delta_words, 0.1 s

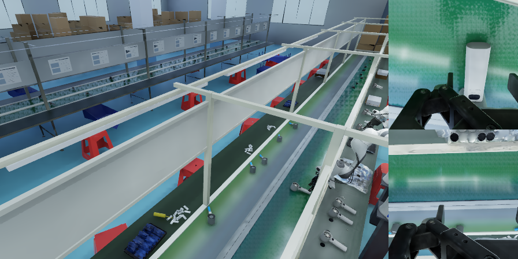R 1542 1057 1830, -36 89 27, -64 -2 -77, 88. L 970 1388 1448, -37 91 20, -43 3 -90, 70. Camera 1449, 0 49 87, 100 0 0

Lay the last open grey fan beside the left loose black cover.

R right 0 L left 20 down 38 away 11 tipnear 2 tipright 1 close 1
